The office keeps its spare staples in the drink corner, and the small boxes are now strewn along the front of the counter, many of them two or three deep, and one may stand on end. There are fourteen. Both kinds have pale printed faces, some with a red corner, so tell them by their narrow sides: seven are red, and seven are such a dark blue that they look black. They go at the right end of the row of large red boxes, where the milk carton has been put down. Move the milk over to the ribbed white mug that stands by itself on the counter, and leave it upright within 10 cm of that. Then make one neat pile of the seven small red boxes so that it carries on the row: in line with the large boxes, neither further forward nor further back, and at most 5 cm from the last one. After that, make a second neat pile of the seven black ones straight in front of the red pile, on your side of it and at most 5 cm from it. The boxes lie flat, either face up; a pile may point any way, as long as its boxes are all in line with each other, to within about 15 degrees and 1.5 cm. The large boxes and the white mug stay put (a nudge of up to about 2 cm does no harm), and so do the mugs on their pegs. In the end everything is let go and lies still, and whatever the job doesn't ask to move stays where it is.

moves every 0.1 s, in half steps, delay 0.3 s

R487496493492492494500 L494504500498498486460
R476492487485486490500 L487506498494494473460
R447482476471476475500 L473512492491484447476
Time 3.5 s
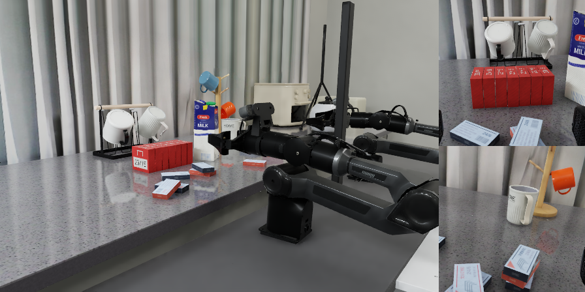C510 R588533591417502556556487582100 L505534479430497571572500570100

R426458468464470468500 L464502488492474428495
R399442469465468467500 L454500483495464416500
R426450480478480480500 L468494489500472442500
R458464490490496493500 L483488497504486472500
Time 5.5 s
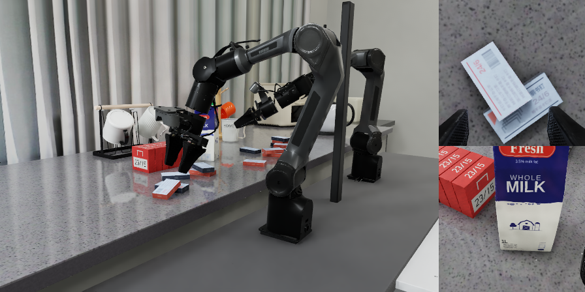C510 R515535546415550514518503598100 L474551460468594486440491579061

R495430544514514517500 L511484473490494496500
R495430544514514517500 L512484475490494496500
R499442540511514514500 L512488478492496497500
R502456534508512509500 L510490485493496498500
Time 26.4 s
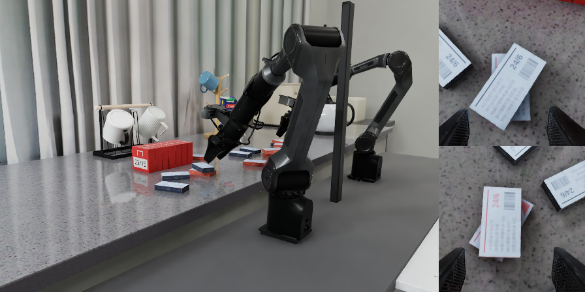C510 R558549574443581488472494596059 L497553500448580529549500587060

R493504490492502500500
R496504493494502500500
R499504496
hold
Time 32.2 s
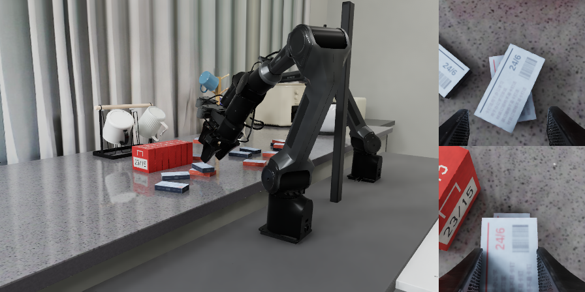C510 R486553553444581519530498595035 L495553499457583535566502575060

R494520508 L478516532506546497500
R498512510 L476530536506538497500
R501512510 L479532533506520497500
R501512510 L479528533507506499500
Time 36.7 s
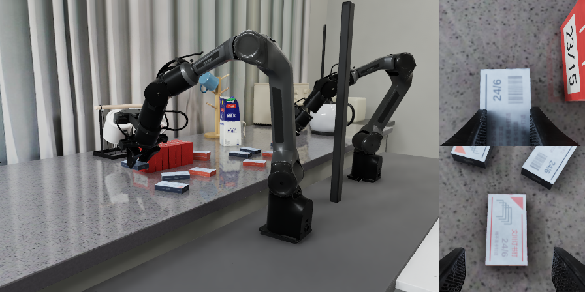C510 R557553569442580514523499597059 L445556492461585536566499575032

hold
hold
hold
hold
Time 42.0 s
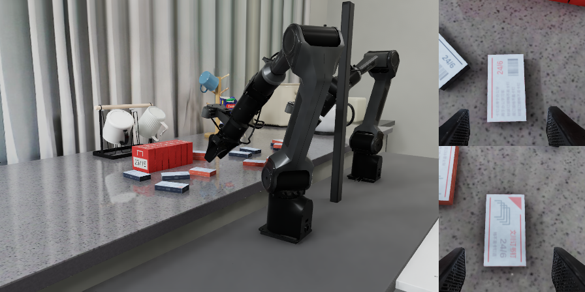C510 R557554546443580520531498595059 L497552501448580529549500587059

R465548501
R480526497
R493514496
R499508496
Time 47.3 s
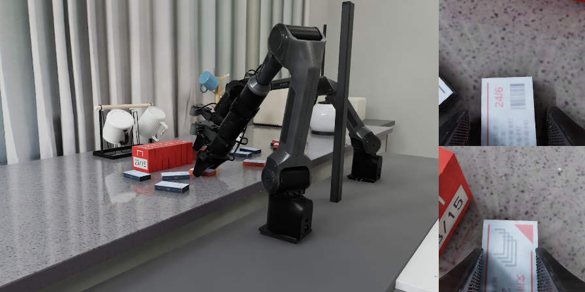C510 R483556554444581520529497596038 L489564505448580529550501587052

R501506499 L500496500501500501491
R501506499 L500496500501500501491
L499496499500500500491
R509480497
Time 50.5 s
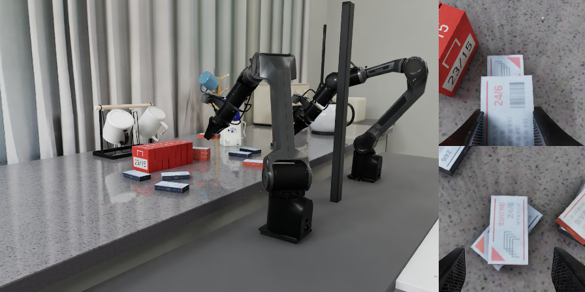C510 R571549592444580521534499594059 L492546553443580518532502595035

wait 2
R490510504 L491504503
R480522508 L486508505
R463542513 L469520511500498500490
R454558516 L454532519
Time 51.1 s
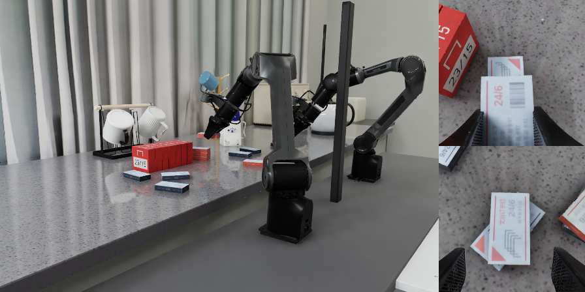C510 R571550592444580520534500594059 L492545553443580518532502595035

R460552513 L457546522
R471538511 L466554519
R486518505 L483544517
R494506500 L494538511
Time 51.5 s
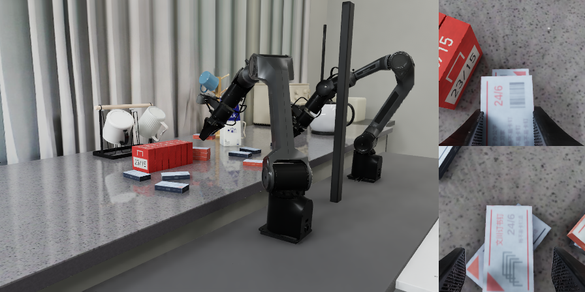C510 R563559595445581520534501594059 L486549554442580516530502595035

L500526506
R503500497 L501518504
R503500497 L501514504
R503500497 L501514504
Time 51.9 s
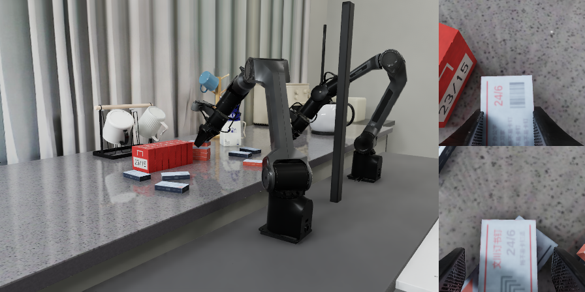C510 R562560595444580520534500594059 L484553555442580517531502595035

R503498497503500500466 L501514504500500497518
R501498499503500500466 L501512504500500497518
R501496501501500501481 L500512503500500497511
R501496501501500501493 L500508503
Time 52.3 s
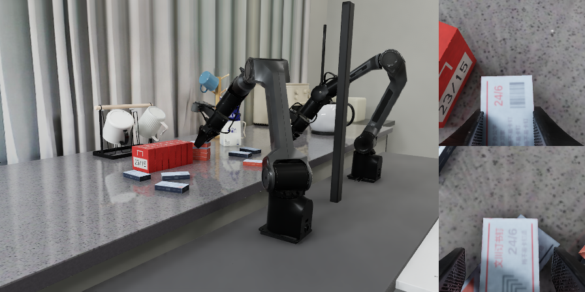C510 R562561595444581520534500594038 L484553555442580517531502595046

R501496501501500501493 L500506500
R501496501500500500493
R496476501 L503478500503500506500
R492454500 L506454500502500514500
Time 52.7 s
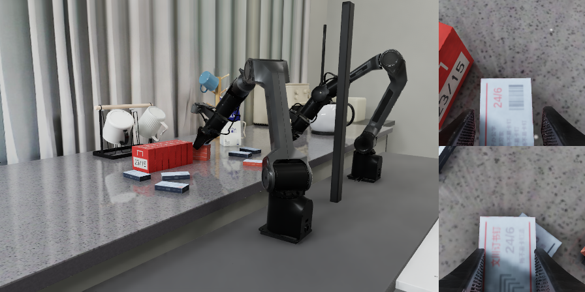C510 R562561595444581520534500594032 L484554555442580517532502595052

R451424489496496498490 L498416474501504521500
R413404478496492496490 L489382450499508525500
R379410457496490493504 L471386403495514515509
R366428446496492490500 L455408366487518504509
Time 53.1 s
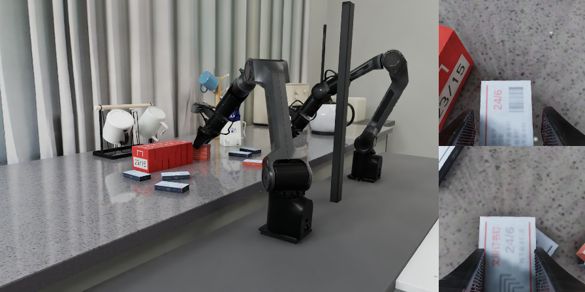C510 R557552594444580519533501595032 L484548554438576519532503595052

R363450429499496490490 L453446340483522494500
R363460420500498492490 L462472335486524486500
R368470408504502496504 L486492337492530483500
R372472401 L500504340499532482500
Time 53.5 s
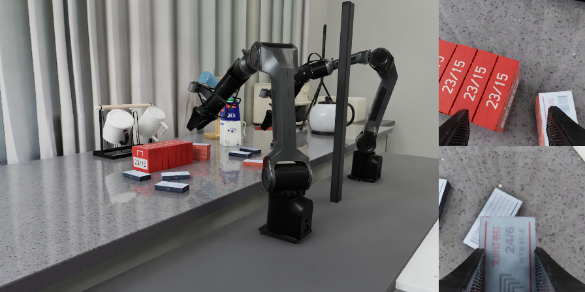C510 R537541586446583514528502596032 L478534535438576520539508592060

R378474395507504504490 L518514348509534489500
R382474391507506507490 L530520355518534496500
R391478402507506510504 L536522375527526511500
R397480418507508510500 L534520396532520522500
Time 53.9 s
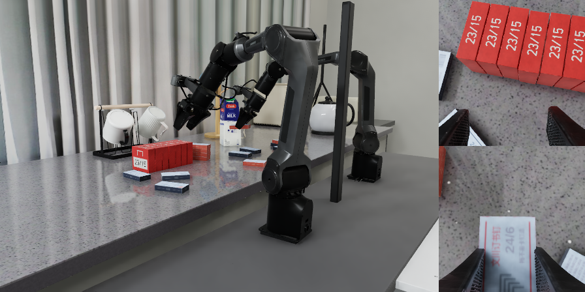C510 R513540567448584514527501596032 L476533503449583525552506585060

R426478457508506509490 L520514437528510523500
R451472492508506509490 L506508469521506522500
R478462512508504509490 L493500498515500513500
R495452518508504509490 L486496511514498506500
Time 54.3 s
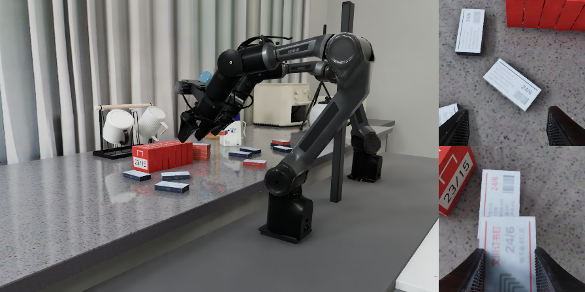C510 R495545550447584515529500596032 L484537479447575540562502579060

R502446520507502510490 L484494518513498502500
R504446518507502510490 L484496521513498499500
R504446518507502510490 L484496521511496497500
R505446517505502509490 L484496521511496497500
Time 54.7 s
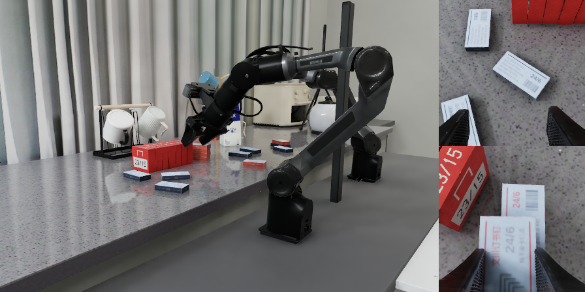C510 R491547549448584516530500595032 L485538477443571542563504577060

R505450514505502509490 L485496517510496499500
R504460510504502507490 L491500514507498496500
R501476507 L494500508
R500492503 L497500506
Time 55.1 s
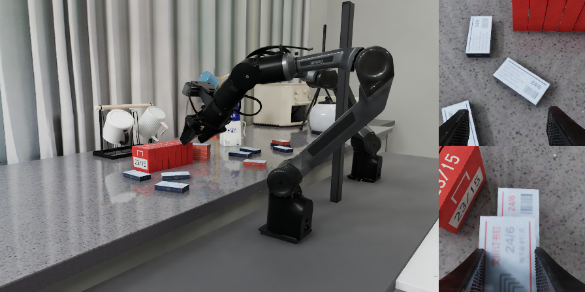C510 R492542551446582519530498595032 L483536478442568544562502578060

hold
hold
hold
hold
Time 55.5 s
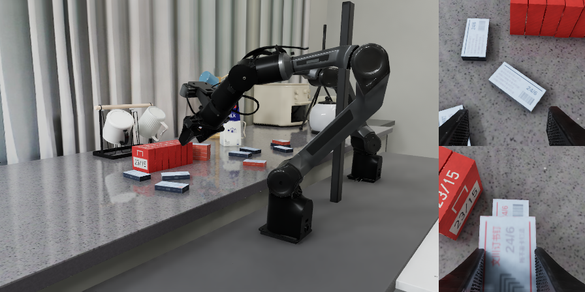C510 R492540551445581520531498595032 L483537479443569545562499579060

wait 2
R491506503
R484512507
R467526512
R453542520
R458556520500502497490
R470562515
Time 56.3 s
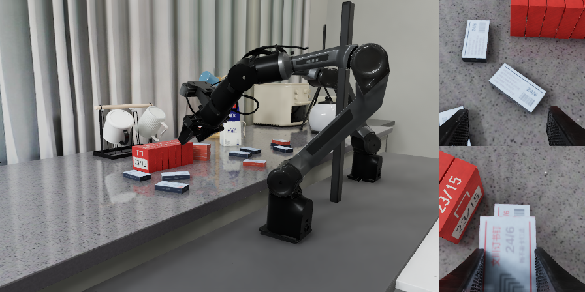C510 R489540552444580520531498595032 L483536479443569545562499579060

R483548505
R489532500
R494520500
R497512500
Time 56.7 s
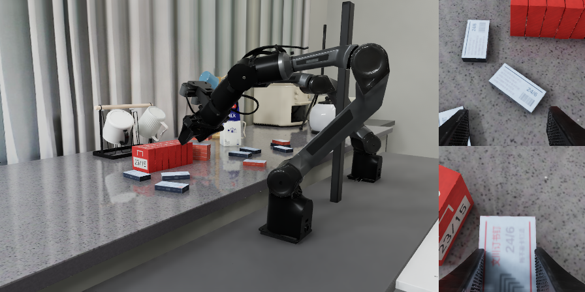C510 R484549555446581521532497595032 L483536479443569545562499579060

R497508503
R497506503
R497506503500500500520 L510506516499502493500
R497506503500500500520 L519514534499504484500
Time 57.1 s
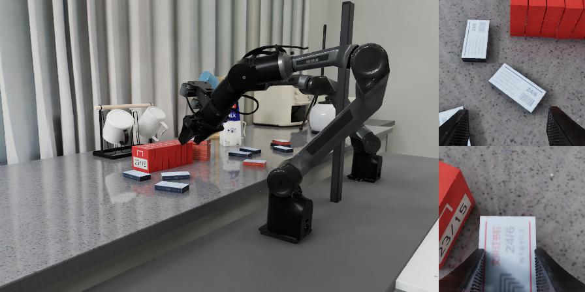C510 R484550554445581520532498595032 L483536479443569545562499579060

R506484500499502501512 L539526562495506469500
R511462497500504503500 L555536581488506459500
R541446511501510504500 L569540589481500457500
R567434524503516506500 L577544590475496463500
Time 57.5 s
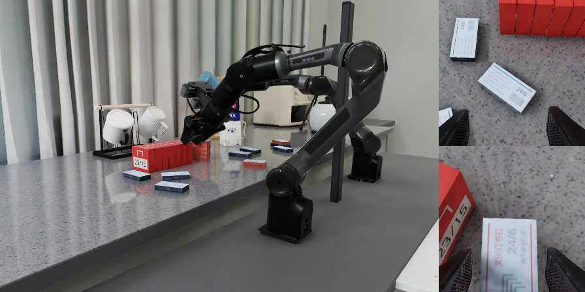C510 R484550554445581520532498595051 L486538485450573547564495576060

R603446548503526506509 L583542584472488474500
R623468565501530504509 L584538580472486485500
R637494583501534504500 L587530574475482499500
R643510596503538503500 L589526573477480511500
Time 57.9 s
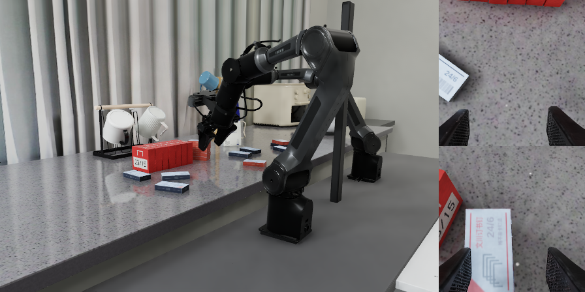C510 R493542559445579526540497592056 L499545503470587538564489576060

R646520604503540503500 L596518569487478521500
R647528606503540500500 L600512568495478530500
R646534607503540497500 L589502553503480533500
R647540608504540496500 L573494539509484533500
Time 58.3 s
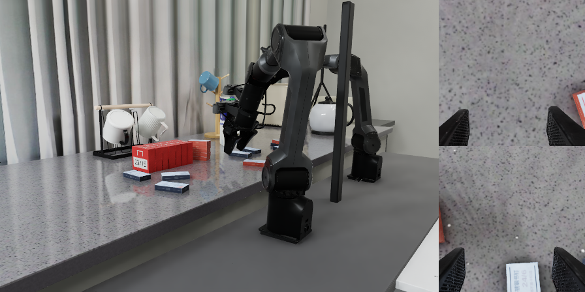C510 R517540573449577537558499582060 L517551520468591526558497581060

R649544607503540494500 L548484521511486531500
R650548606504540493500 L528478509511488529500
R645548600503538492500 L499474496506490524500
R636550594503536489500 L476472487504492521500
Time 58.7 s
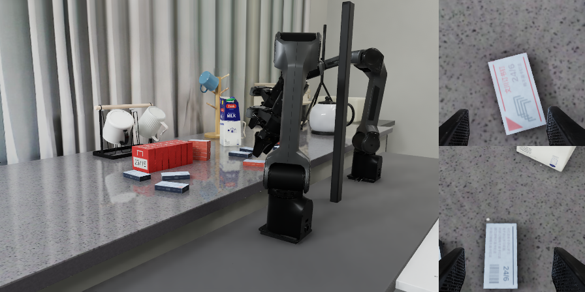C510 R542542591456576548575502566060 L537555531458586528554499584060

R604546572503526489500 L464470482501494518500
R575542550502520487500 L458468479498494518500
R540536528500510486500 L458470479498494518500
R521532513500506486500 L458470479498494518500
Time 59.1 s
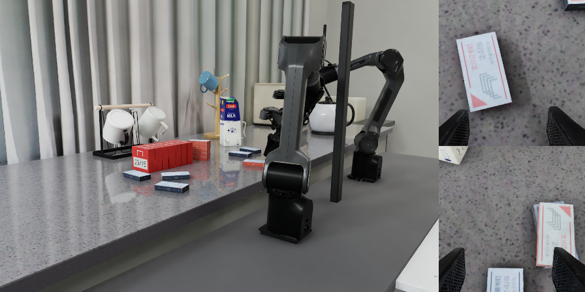C510 R564545606464574557587504550060 L542556533455584530552497585060

R513530507499502484500 L464472482498496516500
R510530504499502484500 L473478487500496511500
R510530504500502483500 L483488488498498507500
R510530504500502483500 L490496493
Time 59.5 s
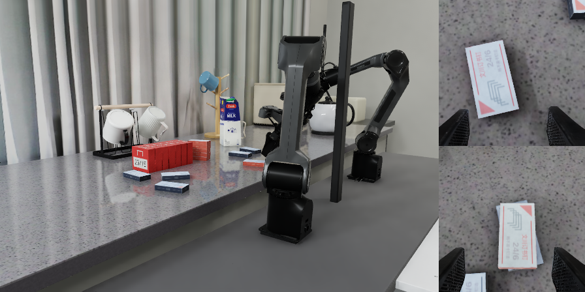C510 R568546609465573559588505546060 L539553532450582529551501586060

R510528504499502484500 L496500496
R507522502499502487500
R506512500499500493500
R504506499
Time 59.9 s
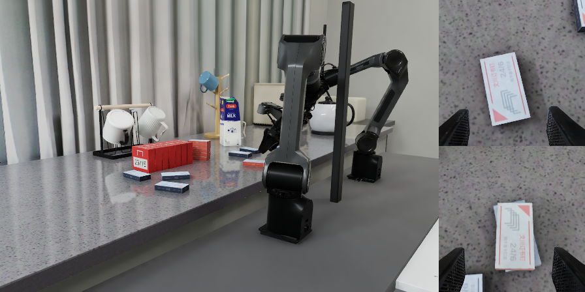C510 R568548610469575559589501546060 L538552531448581528550502586060

hold
hold
hold
hold
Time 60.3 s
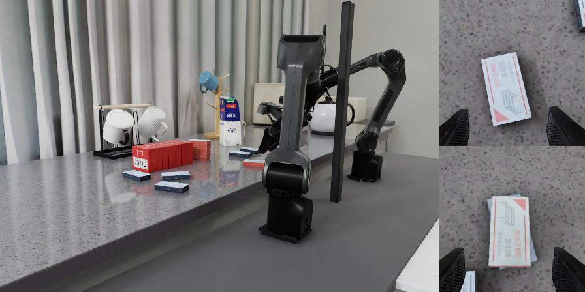C510 R569549610470575559589499546060 L537552531448581528550502586060

L493510504501492501500
L486520508503484500500
L468544516503472500500
L456566523501464501500
L461562523501474501500
L473548521503486500500
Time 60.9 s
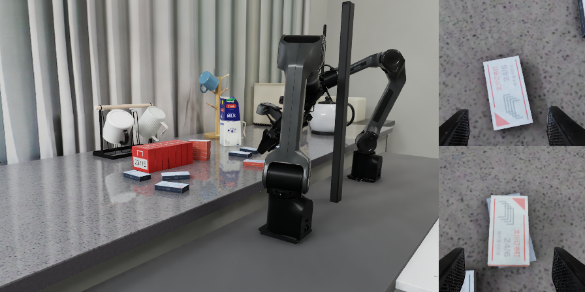C510 R569549610471576559589499546060 L535555531446580525544502590060

L487526515
L496514510
L500510503
L501508501
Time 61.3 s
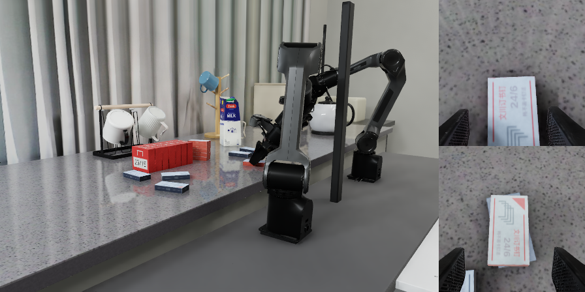C510 R569549610471576558589499546060 L529563534443580519533502594060

L501508501500500500465
L501508501500500500465
L501506499500500500480
L501504499
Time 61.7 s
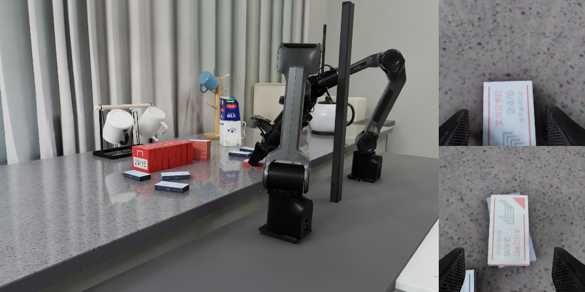C510 R569549610471576558589499546060 L529563535442580519533501594045

L501504499
L501504499
L501504499499500499507
L497484500
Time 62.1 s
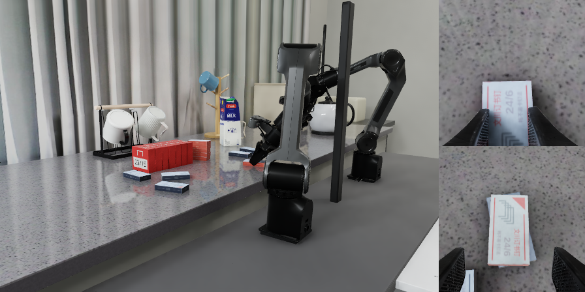C510 R569549610471576558589499546060 L529563535442579520533501594029

L494462503
L458426520500504500500
L421392539504508502500
L385372554506510503500
L370368560506512503500
L364396563504506502500
L365426567501498499500
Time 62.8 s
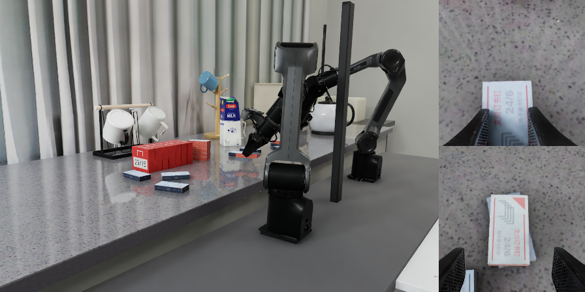C510 R569549610471576558589499546060 L515550542443579521537502593029

L400470554500492497500
L433494539502488496500
L470492523506492497500
L492478518510498499500
